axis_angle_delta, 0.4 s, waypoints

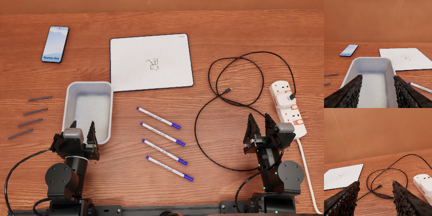R 244 -248 176, 100 5 -6, 4 -98 -18, 42. L 242 236 172, 99 -6 -15, -6 -100 0, 43. Camera 7 24 905, 35 -1 -93, -3 -100 0

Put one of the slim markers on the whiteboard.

right position: 2.2 5.4 1.4; rotation: -0.38 0.45 0.81 17.2; gripper: 2.4
left position: 0.4 -2.2 1.8; rotation: 0.66 0.49 -0.57 19.6; gripper: 2.4
